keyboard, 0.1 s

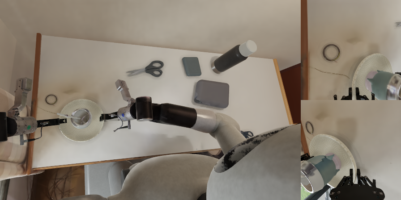R 44 810 112, -50 87 -4, 86 50 7, 10. L -135 807 94, 48 85 21, 86 -50 7, 10. Camera 850, 30 92 25, 95 -31 0

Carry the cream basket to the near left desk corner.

R> f2 x10 L> f2 x10
